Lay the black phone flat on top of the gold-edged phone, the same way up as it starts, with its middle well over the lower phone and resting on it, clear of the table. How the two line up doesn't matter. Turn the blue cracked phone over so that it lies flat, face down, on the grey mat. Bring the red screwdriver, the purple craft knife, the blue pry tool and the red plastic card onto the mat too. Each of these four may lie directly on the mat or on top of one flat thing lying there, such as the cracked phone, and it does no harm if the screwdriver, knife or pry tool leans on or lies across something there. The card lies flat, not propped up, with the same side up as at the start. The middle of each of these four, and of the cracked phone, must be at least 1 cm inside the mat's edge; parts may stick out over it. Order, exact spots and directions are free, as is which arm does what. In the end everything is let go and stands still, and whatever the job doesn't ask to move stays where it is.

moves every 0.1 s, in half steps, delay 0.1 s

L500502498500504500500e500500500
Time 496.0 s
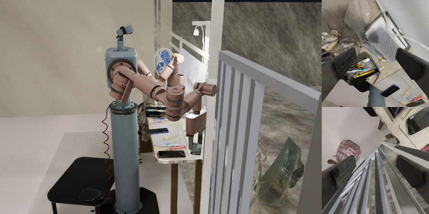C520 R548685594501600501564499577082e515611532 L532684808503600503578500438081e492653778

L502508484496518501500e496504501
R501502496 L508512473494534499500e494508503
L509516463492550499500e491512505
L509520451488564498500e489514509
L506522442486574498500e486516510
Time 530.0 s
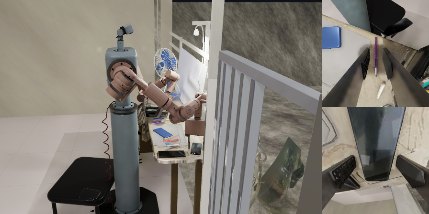C520 R557719649497599484598499479082e522646604 L493707757456587477453500588025e472670792

R500504498
R500506500
R498506500
R500500500
hold
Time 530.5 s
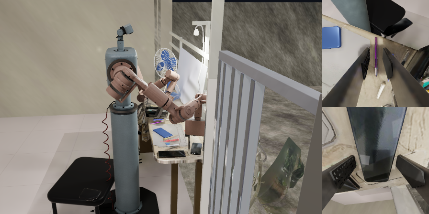C520 R557720649497599484598499480082e522646604 L493707757456587477453500588025e472670792

R498500500
R498498500
hold
R500500500500500500468
R500500500500500500468
R500500500500500500489
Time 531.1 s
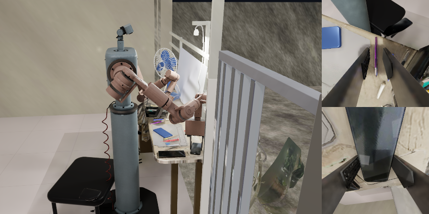C520 R557720649497599484598499479062e522646604 L493707757456587477453500588025e472670792

R500500500500500500489
R500500500500500500489
R500482498
R500464500
R503442508
R505426519
R506450513
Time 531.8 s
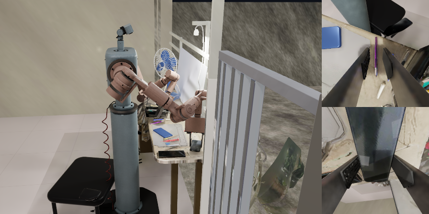C520 R557712649497598483598500479062e523644604 L493707757456587477453500588025e472670792

R503482506
hold
hold
hold
R498500500e500500498
R492502499502506498490e499504492
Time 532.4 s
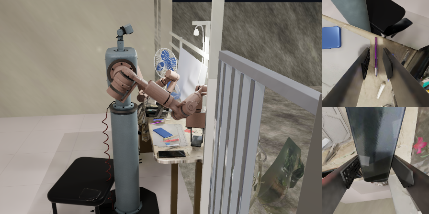C520 R558707651498599484598499479062e525642605 L493707757456587477453500588025e472670792

R485504494502514498490e499508480
R475506488502520498490e498512471
R468506483503524496490e495514461
R456508480503526496490e492518453
R445508474502526498490e491518448
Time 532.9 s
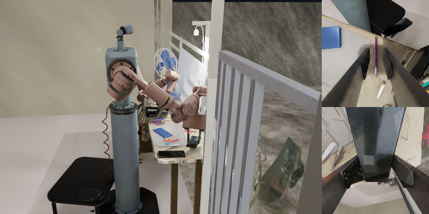C520 R552708649498599487592497462062e524644599 L493707757456587477453500588025e472670792

R436510469502528500490e490518444
R428510464502528500490e488518442
R423510461502526502490e486516442
R421508459499524504490e485512445
R421508457497522506490e487510452
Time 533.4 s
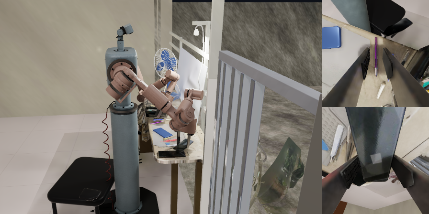C520 R534710641494599490579499438062e521648586 L493707757456587477453500588025e472670792

R427506460497520506490e486508458
R438502465497516506490e489506464
R454502471497510504490e491504475
R472502482498506502490e496502485
R489500492e499500496
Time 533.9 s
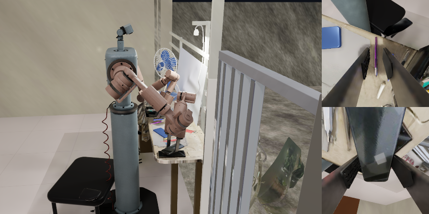C520 R518711633488599489568500427062e519650576 L493707757456587477453500588025e472670792

hold
hold
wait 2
R500512500
R500524500
R498530500
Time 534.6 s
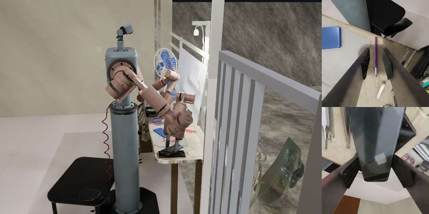C520 R517712632488599489568500427062e518650575 L493707757456587477453500588025e472670792

R498520498
R498512498e507492495
R500510500e509488495
R502506500498498500517
R502502500500498500517
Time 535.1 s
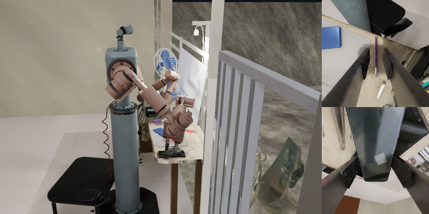C520 R516717632487598488568500427065e517650574 L493707757456587477453500588025e472670792

R500502500500500500510
hold
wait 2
R500480500
R500460500
R502422500
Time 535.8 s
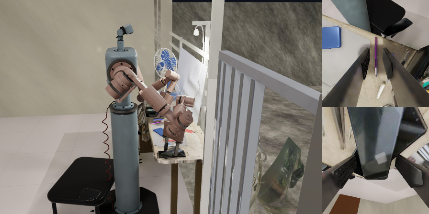C520 R516715632487598488568500427078e518649574 L493707757456587477453500588025e472670792

R502394500
R506432503
R504480503e514480500
Re506488497
hold
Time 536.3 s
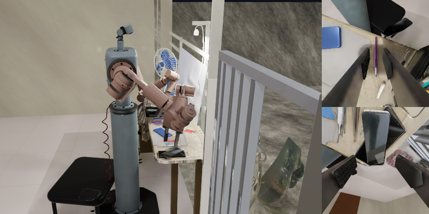C520 R516700632487598488568500427078e524643577 L493707757456587477453500588025e472670792

hold
hold
L494510497
L490522497
L488528496e489502535
L490526497e492498541
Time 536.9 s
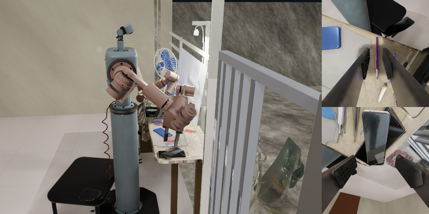C520 R516700632487598488568500427078e524643577 L493709755457587476453501588025e471671793

L490528501
L492528499
L492528499
L492526499e493500521
L494520499e497498524
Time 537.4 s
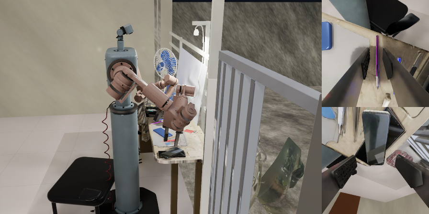C520 R516700632487598488568500427078e524643577 L491716754457587476453501588025e468672798

L496516501
L496510499500500500475
L498504500500500500475
L500500500500500500494
L500500500500500500494
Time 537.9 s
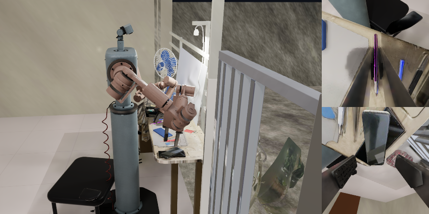C520 R516700632487598488568500427078e524643577 L490719754457587476453501588006e467672801

L500500502500500500494
L500482502
L500464500
L511444506
L527428510e552466517
L521454507e538472519
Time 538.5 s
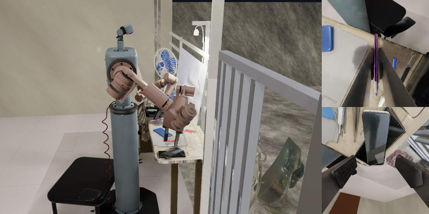C520 R516700632487598488568500427078e524643577 L491710755456586476453500588006e470670800

L509486507
hold
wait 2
L515508476500496500494e509500477
L545524423500488500494e520502430
L563534384500484500494e527500395
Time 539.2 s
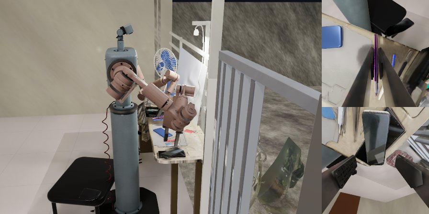C520 R516700632487598488568500427078e524643577 L495708753457587476451500587006e475667800

L550526400498488500494e521496408
L521510450e508498455
L504500486
hold
hold
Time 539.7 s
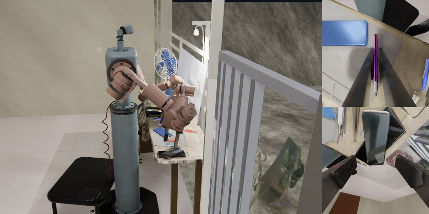C520 R516700632487598488568500427078e524643577 L503712738459587472445501584006e478667785

hold
L500514500
L500524500
L500526500
L500520500
L500514500e505496519
L500508500502500500515e508494517
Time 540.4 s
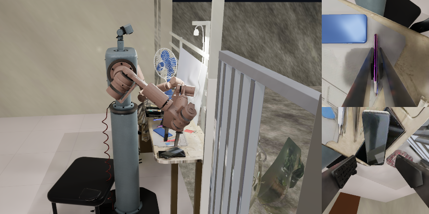C520 R516700632487598488568500427078e524643577 L503717737459587472445501584006e477668786

L497504504502500500515
L500500502500500500510
hold
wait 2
L500480500
L500460498
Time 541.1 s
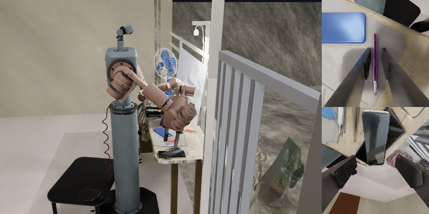C520 R516700632487598488568500427078e524643577 L503717738458587473445500584020e478667788

L502438498
L502422498
L502450498e525480508
L503484496e514488514
L502498502
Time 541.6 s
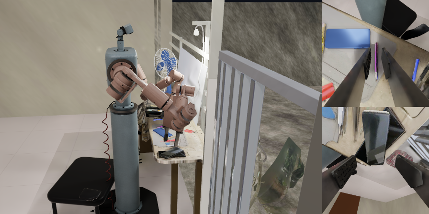C520 R516700632487598488568500427078e524643577 L503704737459587472445501584020e482664788

hold
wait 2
L488506541506510501500e498500518
L460516628514534504500e490500559
L437514691519550509500e481498590
L447506664517540510500e483494580
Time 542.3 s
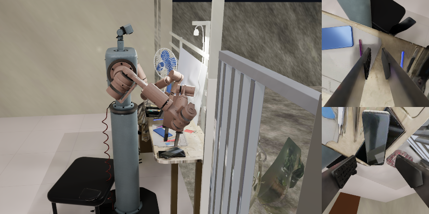C520 R516700632487598488568500427078e524643577 L498705754454587485460495592020e482664794

L475502577509516505500e491496539
L494500517
hold
hold
hold
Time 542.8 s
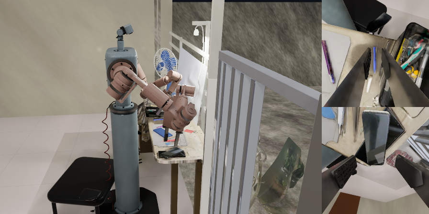C520 R516700632487598488568500427078e524643577 L493706769450586496472488595020e479663804

L496512499
L490522497
L486526496500496500500e492496531
L486526498e493492539
L491518505
L494518501
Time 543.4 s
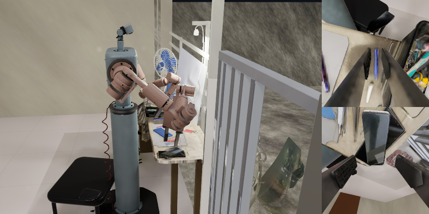C520 R516700632487598488568500427078e524643577 L490711768450586495470488595020e478663808

L494524499
L492528499e493496519
L492526501e495494522
L494520503
L496516501
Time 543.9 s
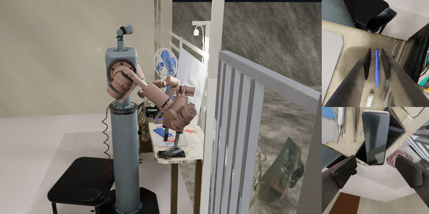C520 R516700632487598488568500427078e524643577 L489717768450586495471489595020e476663811

L498510500500498500491
L500504502500498500491
L500502500500500500485
L500500500500500500488
L500500500500500500493
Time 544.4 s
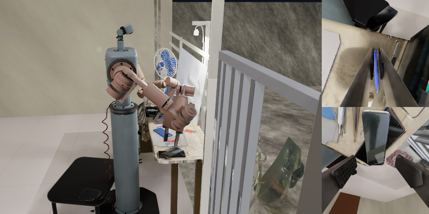C520 R516700632487598488568500427078e524643577 L488719768450586495470488595008e475663811

L500500500500500500493
L500500500500500500493
L500482500
L500464500
L514442500
L530426502e549458511
L524452501e537466513
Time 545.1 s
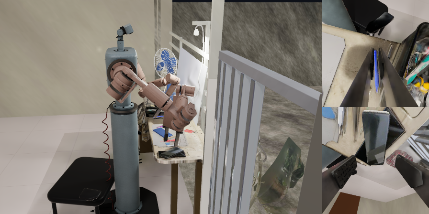C520 R516700632487598488568500427078e524643577 L489710768449586495470488594008e478662812

L510486503
hold
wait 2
L505502493e505498493
L514506474500502502493e515498478
L525510451498502502493e528494457
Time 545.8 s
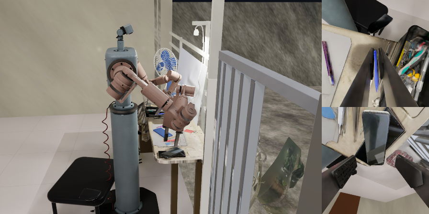C520 R516700632487598488568500427078e524643577 L492707768449586495470488595008e483657811

L538512427496504501493e539490439
L545514411496506501493e545484423
L546514403498508502493e549476412
L544512403500508500493e547470408
L543508409500510498493e543466409
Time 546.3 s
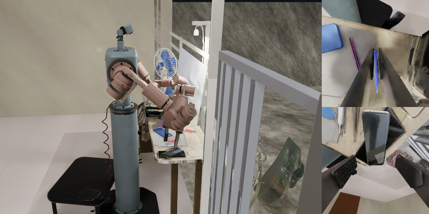C520 R516700632487598488568500427078e524643577 L502711748447585496475489596008e492654795

L538506418502510498493e536462414
L532504432503508496493e529464425
L523500451503508496493e520472444
L514500470e511482465
L506498487e504492486
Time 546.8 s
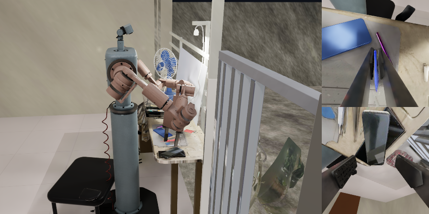C520 R516700632487598488568500427078e524643577 L509713732449586501482488598008e500646777

L503498496
hold
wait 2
L500512500
L500524500500500498493
L498526500
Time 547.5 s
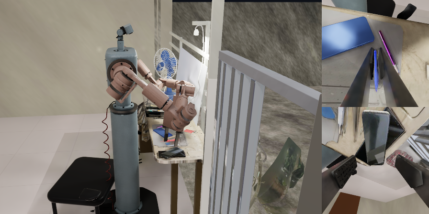C520 R516700632487598488568500427078e524643577 L510714731449586501482488598008e500645775

L498520500
L500514500
L500508500500500500515
L500502500500500500515
L500500500500500500509
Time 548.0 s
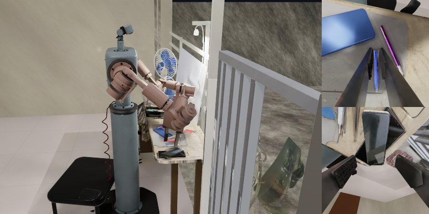C520 R516700632487598488568500427078e524643577 L510717731450587501482488598017e500646775

hold
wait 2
L500480500
L500460500
L500438500500502500540
L500422500500500500540
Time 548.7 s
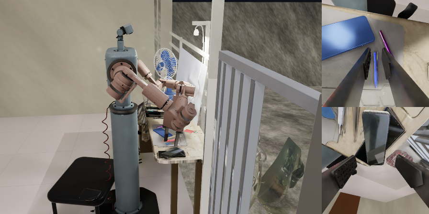C520 R516700632487598488568500427078e524643577 L510712731450586502482488598033e500646775

L502450500498500500517
L502486500
hold
hold
L505502497499502496500e500500498
L523512495493510489500e498502500
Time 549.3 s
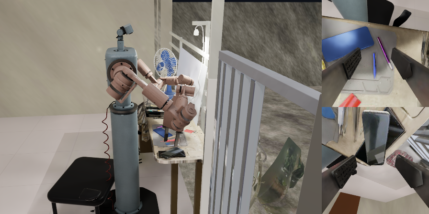C520 R516700632487598488568500427078e524643577 L510704730450587501483489598062e502643776

L546522490487520478500e498504502
L565528485484530470500e495508503
L581528481481538461500e493510505
L594522479480544455500e493512509
L598512477482546453500e493512509
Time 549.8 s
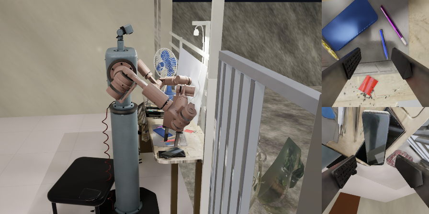C520 R516700632487598488568500427078e524643577 L526709726474597498509504600062e501645777

L598500475486548454500e493510505
L590492474492546456500e494510503
L576486474495540463500e495508503
L557484480496530471500e495506503
L534488489497518481500e495506503
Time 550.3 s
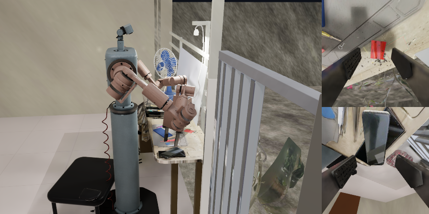C520 R516700632487598488568500427078e524643577 L549708720510599491550502586062e499648778

L513496496499506494500e498502502
hold
hold
hold
hold
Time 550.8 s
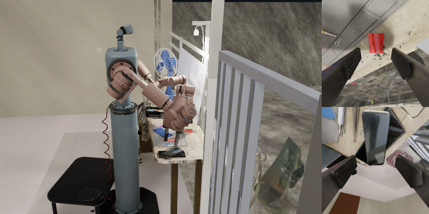C520 R516700632487598488568500427078e524643577 L552707719515598490555500584062e498649779

L503524496e494508499
L509570495e484518496
L507580495e482522496
L500544498e490512499
L500510500
hold
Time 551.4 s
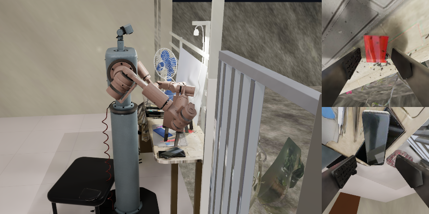C520 R516700632487598488568500427078e524643577 L553719718514599490554500584062e496651778

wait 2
L500502500
L500504498500502500500
L500506498
L500506500
L500504500
L500504498
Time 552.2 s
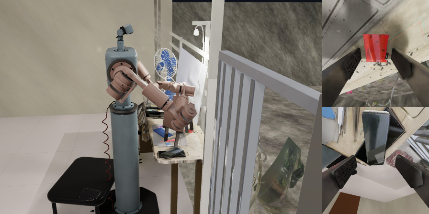C520 R516700632487598488568500427078e524643577 L553720718515598490555500584062e496651778

L500506500
L500500500
L500500500
L498500500
hold
hold
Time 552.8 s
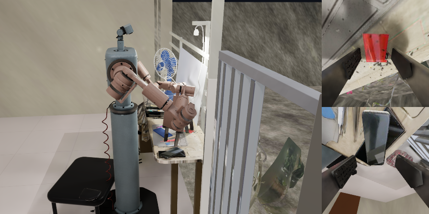C520 R516700632487598488568500427078e524643577 L553720718515598490555500583062e496651778

L500502502
L500502500500500500495
L500502500500500500495
L500500500500500500493
L500500500500500500493
L500500500500500500493
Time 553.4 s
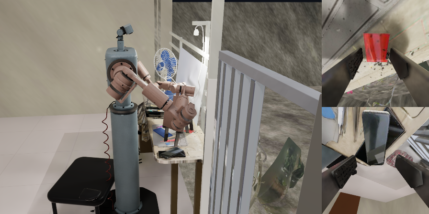C520 R516700632487598488568500427078e524643577 L553720718515598490555500583053e496651778

L500500500500500500493
L500500500500500500493
L500500500500500500493
L500500500500500500493
L500500500500500500495
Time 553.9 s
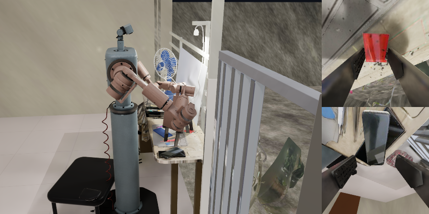C520 R516700632487598488568500427078e524643577 L553720718515598490555500583045e496651778

L500500500500500500495
L500482500500500500506
L500464500
L491440505
L486424510
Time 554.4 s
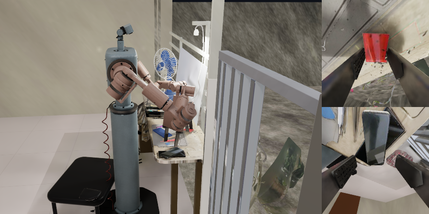C520 R516700632487598488568500427078e524643577 L552715718514598490555500583045e497651778

L491452507
L500486502
hold
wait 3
L476510499502502500500e486518498
L422528491502508500500e450558495
